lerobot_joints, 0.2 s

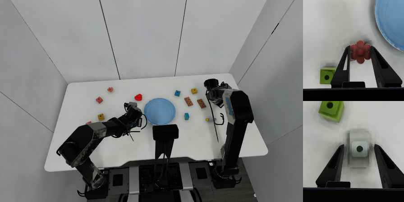R joints 1 117 -71 21 -33 54, 399 -416 21, 32 -56 -77, -86 -50 0, 54. L joints -45 97 -49 4 19 -23, 295 121 57, 63 -16 -76, -25 -97 0, 37. Camera -151 44 878, 56 -3 -83, -7 -100 -1
{"right_j1.pos": 0.8, "right_j2.pos": 117.4, "right_j3.pos": -71.4, "right_j4.pos": 21.0, "right_j5.pos": -33.4, "right_j6.pos": 54.0, "right_grip.pos": 56, "left_j1.pos": -44.9, "left_j2.pos": 96.9, "left_j3.pos": -49.0, "left_j4.pos": 4.0, "left_j5.pos": 19.2, "left_j6.pos": -23.2, "left_grip.pos": 38}

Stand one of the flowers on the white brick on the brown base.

{"right_j1.pos": 0.5, "right_j2.pos": 118.1, "right_j3.pos": -71.2, "right_j4.pos": 20.4, "right_j5.pos": -33.1, "right_j6.pos": 53.6, "right_grip.pos": 19, "left_j1.pos": -44.9, "left_j2.pos": 96.9, "left_j3.pos": -48.9, "left_j4.pos": 3.9, "left_j5.pos": 19.2, "left_j6.pos": -23.2, "left_grip.pos": 53}
